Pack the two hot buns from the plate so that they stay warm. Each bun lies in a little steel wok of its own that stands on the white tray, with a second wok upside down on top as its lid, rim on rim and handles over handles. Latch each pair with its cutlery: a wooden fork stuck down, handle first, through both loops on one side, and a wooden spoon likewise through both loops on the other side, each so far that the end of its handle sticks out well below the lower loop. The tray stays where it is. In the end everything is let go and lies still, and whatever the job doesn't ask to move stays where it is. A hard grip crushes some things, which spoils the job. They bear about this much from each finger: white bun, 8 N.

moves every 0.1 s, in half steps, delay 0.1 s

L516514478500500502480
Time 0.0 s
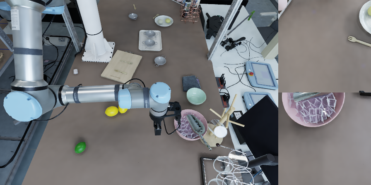C556 R526703334504600502502502400088 L524689733521598496471502404088

L531526456500500502480
L558550419500500504480
L580568389501500506490
L596582365503500510494
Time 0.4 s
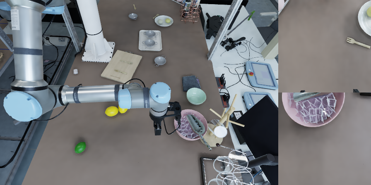C556 R526703334504600502502502400088 L526691730520598496471502404074

L606590349503500512500
L611596341503500512500
L613598337504500514500
L615600336502500514500
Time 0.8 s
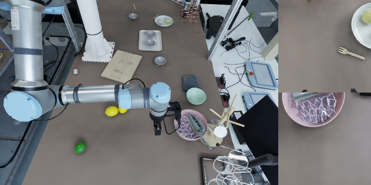C556 R526703334504600502502502400088 L539702711515599497471501404068

L615600334502500516500
L613600335504500516500
L613600335504500516500
L613600335504500514500
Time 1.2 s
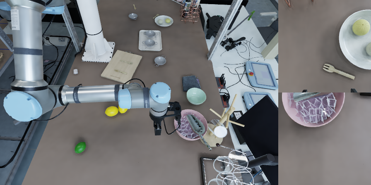C556 R526703334504600502502502400088 L553714692509600498471500404068

L613600335504500514500
L606592346503500512500
L599586356501500510500
L581572380501500508500
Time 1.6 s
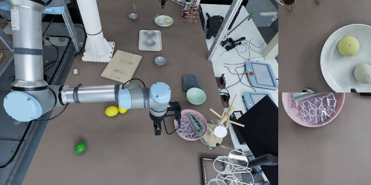C556 R526703334504600502502502400088 L565725675504600499471500404068

L567558400501500506500
L547540430
L529524457
L515514476
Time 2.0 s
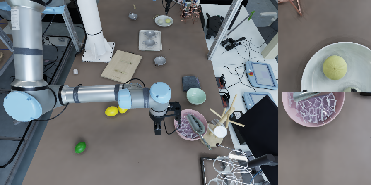C556 R526703334504600502502502400088 L575733661501600499471500404068

L507508487
L503504494
L502502496
hold
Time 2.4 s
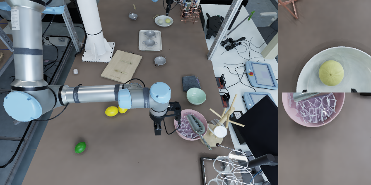C556 R526703334504600502502502400088 L577735658500600500471500404068

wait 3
L509518491
L520536482
L520564480
L518588482
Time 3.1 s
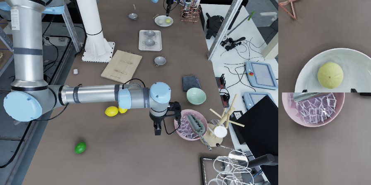C556 R526703334504600502502502400088 L578737657500600500471500404068

L513588487
L507582493
L504558496
L502538498
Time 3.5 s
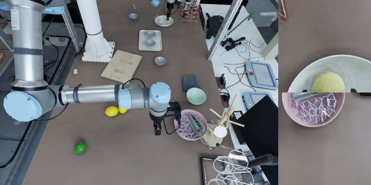C556 R526703334504600502502502400088 L580746655500600500471500404068

L500520498
L500510500
L500506500
hold
